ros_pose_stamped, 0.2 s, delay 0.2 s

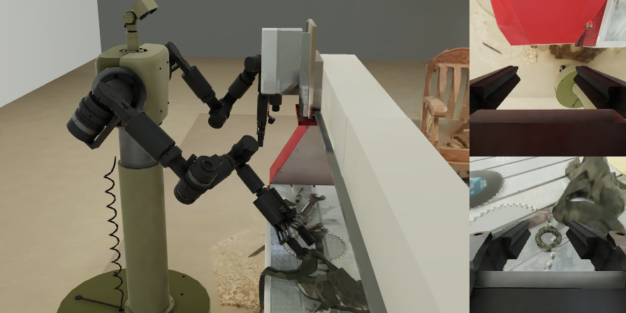R 575 -305 35, 66 -34 -67, -46 -89 0, 56. L 399 410 114, -4 -2 -100, 2 -100 2, 78. Camera 513 -1777 855, -10 93 -34, 99 10 0
right_pose: {position: {x: 0.5749, y: -0.3046, z: 0.0348}, orientation: {x: 0.887, y: -0.219, z: 0.395, w: 0.097}}
right_gripper: {position: 0.0559}
left_pose: {position: {x: 0.3986, y: 0.4098, z: 0.1136}, orientation: {x: 1.000, y: 0.008, z: -0.019, w: 0.010}}
left_gripper: {position: 0.0776}

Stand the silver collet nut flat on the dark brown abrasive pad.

right_pose: {position: {x: 0.5788, y: -0.3054, z: 0.0234}, orientation: {x: 0.887, y: -0.218, z: 0.395, w: 0.098}}
right_gripper: {position: 0.0551}
left_pose: {position: {x: 0.3971, y: 0.4115, z: 0.1126}, orientation: {x: 1.000, y: 0.009, z: -0.020, w: 0.010}}
